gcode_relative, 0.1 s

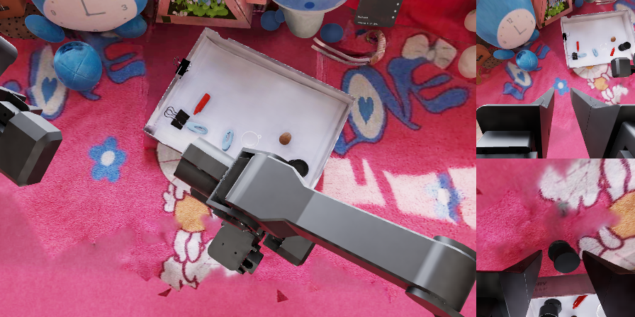R 190 -47 16, 0 0 -100, 51 86 1, 52. L 270 221 243, 37 -22 -90, -53 -85 -1, 21. Camera 111 -28 698, 24 2 -97, 6 -100 0

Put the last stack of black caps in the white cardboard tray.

T1 G91 G1 X0.3 Y0.3 Z0.2 A0.1 B0.1 C0.0 S47.0
T2 G91 G1 X0.0 Y0.0 Z0.0 A0.0 B0.0 C0.0 S21.6
